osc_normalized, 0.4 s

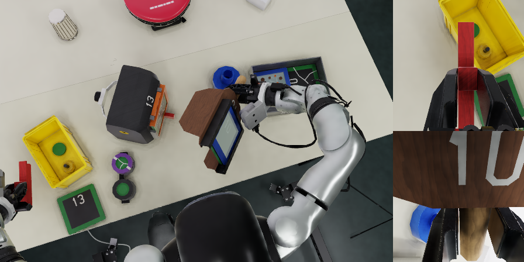R 344 -144 134, 47 73 -49, 51 22 83, 22. L 255 392 160, 57 -14 -81, -19 -98 4, 17. Camera 81 20 955, 23 -7 -97, -28 -96 0

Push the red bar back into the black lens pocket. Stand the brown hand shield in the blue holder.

[0.036, 0.008, 0.045, 0.159, -0.013, -0.159, 1.00, 0.070, -0.207, 0.197, -0.022, -0.063, -0.181, 1.00]
